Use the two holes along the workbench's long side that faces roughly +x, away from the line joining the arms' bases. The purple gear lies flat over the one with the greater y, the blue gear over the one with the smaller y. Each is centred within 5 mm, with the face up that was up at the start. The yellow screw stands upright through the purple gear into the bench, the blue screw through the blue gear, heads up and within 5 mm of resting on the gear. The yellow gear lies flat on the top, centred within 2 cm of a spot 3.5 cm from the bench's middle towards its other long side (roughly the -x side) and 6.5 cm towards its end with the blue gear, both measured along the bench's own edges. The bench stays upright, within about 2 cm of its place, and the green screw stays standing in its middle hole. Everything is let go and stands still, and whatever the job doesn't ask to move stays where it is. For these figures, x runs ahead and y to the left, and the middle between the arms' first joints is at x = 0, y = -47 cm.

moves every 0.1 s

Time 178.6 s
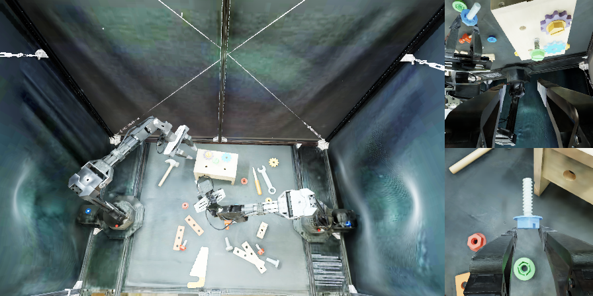C565 R481797331455566561585509552023 L475752362564573475538498593036

R533443500479511504490
R535444504479511504490
R535445508479511505490
R535447511478511505490
R534451517478511504490
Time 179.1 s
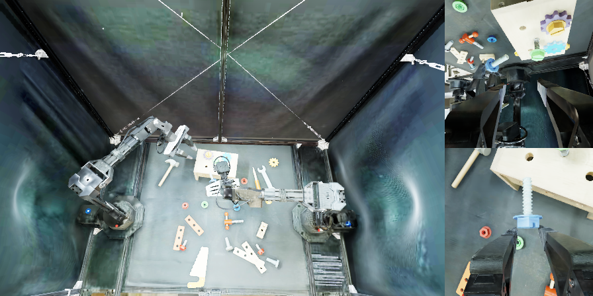C565 R498772334462582543592527529023 L475752362564573475538498593036

R533451520478511504490
R527454523479511505490
R523457524479511506490
R516467521479511506490
R511473518480510506490
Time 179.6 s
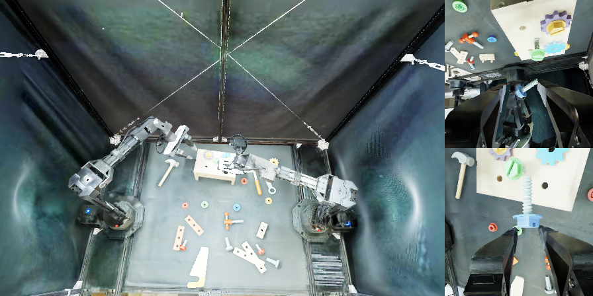C565 R510758345465591521593536501023 L475752362564573475538498593036

R506480513480510506490
R504484512480510506490
R502490512479509505490
R501490513479510505490
R500492514479510505490
